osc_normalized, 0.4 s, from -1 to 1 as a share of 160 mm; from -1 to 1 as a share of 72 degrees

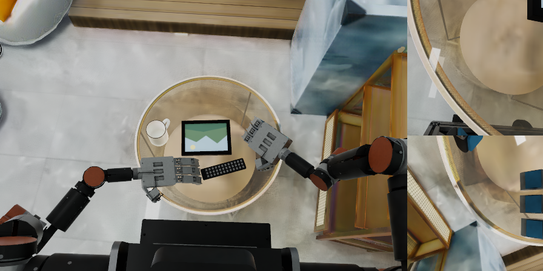R 460 -222 86, 14 -49 -86, -96 -27 0, 68, tips -101 -54 143, -117 -137 144, -90 -153 141, -64 -172 138. L 321 152 29, 6 19 -98, 65 -75 -11, 139, tips -104 37 147, -154 200 130, -123 216 130, -93 232 128. Camera 57 -5 1236, 37 2 -93, 3 -100 -1

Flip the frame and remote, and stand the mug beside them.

[0.000, 0.000, 0.000, 0.000, 0.000, 0.000, 0.02, 0.000, 0.000, 0.000, 0.000, 0.000, 0.000, 0.000, 0.000, 0.000, 0.000, 0.000, 0.000, 0.022, -0.262, 0.001, -0.004, 0.001, 0.030, -0.96, 0.000, 0.000, 0.000, 0.000, 0.000, 0.000, 0.000, 0.000, 0.000, 0.000, 0.000, 0.000]
